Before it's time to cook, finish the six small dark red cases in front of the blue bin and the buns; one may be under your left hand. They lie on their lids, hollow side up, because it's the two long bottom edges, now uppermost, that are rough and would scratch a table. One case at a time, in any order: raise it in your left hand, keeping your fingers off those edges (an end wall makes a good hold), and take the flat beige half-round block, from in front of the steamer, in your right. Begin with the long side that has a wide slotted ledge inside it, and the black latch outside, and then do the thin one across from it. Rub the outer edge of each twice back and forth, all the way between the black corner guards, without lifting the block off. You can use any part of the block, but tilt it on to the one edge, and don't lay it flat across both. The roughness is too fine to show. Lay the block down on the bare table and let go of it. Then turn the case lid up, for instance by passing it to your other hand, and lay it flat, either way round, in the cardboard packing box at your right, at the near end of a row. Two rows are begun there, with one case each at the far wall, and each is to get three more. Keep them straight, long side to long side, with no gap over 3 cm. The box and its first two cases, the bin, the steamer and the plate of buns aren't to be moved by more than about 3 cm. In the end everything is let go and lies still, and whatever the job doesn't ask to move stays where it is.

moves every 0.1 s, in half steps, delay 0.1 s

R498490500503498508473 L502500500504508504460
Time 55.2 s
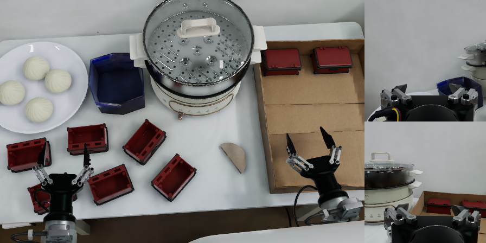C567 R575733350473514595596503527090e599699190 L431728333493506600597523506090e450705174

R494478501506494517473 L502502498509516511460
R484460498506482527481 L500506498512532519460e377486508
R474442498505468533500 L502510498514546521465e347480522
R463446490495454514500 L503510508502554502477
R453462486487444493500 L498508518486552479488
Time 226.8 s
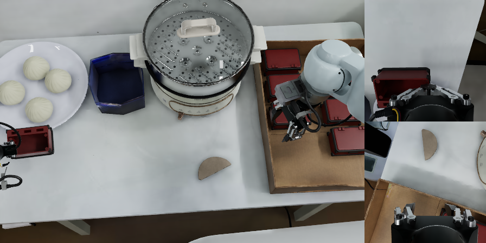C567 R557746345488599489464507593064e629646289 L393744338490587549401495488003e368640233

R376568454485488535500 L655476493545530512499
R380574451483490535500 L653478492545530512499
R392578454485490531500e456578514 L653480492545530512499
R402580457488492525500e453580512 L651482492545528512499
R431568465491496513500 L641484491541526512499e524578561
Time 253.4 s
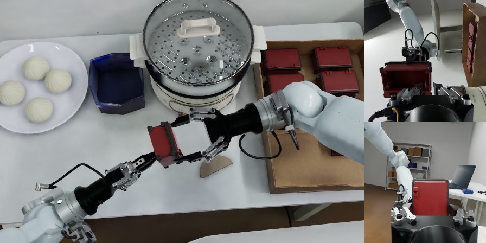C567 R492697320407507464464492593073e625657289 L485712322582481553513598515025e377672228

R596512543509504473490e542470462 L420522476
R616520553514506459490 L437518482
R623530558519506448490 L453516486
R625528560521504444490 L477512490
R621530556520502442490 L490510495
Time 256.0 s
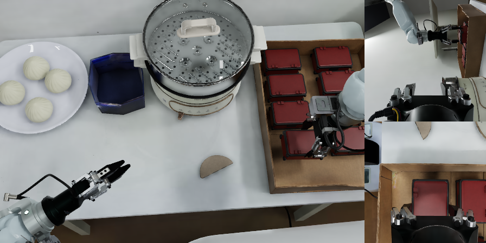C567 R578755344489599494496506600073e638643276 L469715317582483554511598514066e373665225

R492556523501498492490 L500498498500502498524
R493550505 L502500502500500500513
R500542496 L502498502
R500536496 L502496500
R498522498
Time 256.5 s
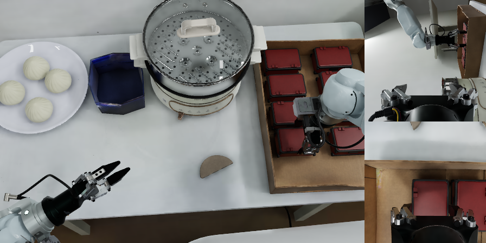C567 R578766347492600495495505600073e633647283 L469716317583483554512598514089e373665225

R498512500
R498506500498500500514
R500504500498500500511
R500480500500500500509
R504458500
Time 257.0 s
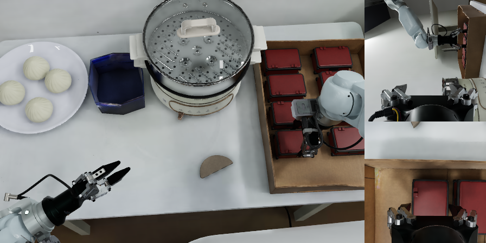C567 R577767346492600494495506600082e632647284 L469716317583482553512598514089e373665225

R527420515502500498500
R547396531502500496500
R574388551505500494500
R591394561505500492500
R598404564505502490508
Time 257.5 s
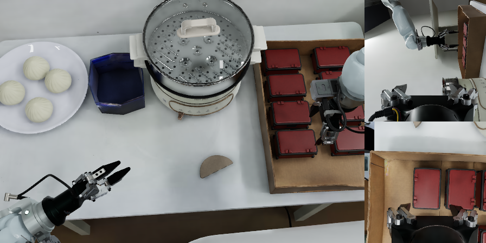C567 R590745351497600492494507600082e636640280 L469715317583482553512598514089e373665225

R592410563505502492508
R568432547503502494506
R551450535
R522476518
R509488513
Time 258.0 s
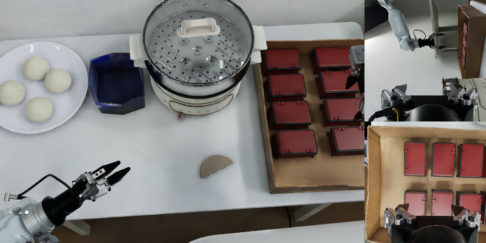C567 R605731360501600494495506600089e637635280 L469715317583482553512598514089e373665225

R499496506
R500496504
R500496504
R500496504
hold
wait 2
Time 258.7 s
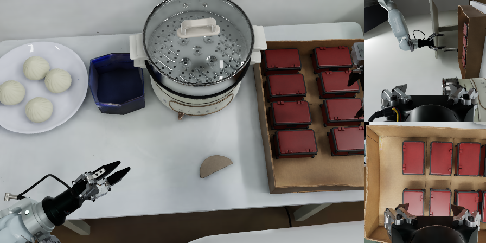C567 R605731361501600494495506600089e636635280 L469715317583482553512598514089e373665225

hold
hold
hold
hold
hold
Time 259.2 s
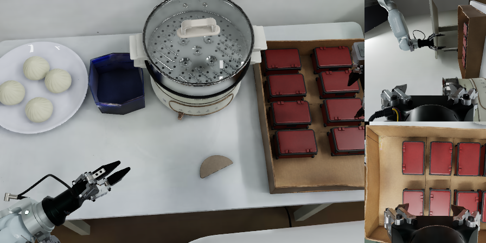C567 R605731361501600494495506600089e636635280 L469715317583482553512598514089e373665225

hold
hold
hold
hold
hold
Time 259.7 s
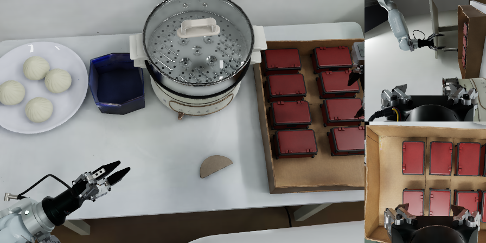C567 R605731361501600494495506600089e636635280 L469715317583482553512598514089e373665225

done
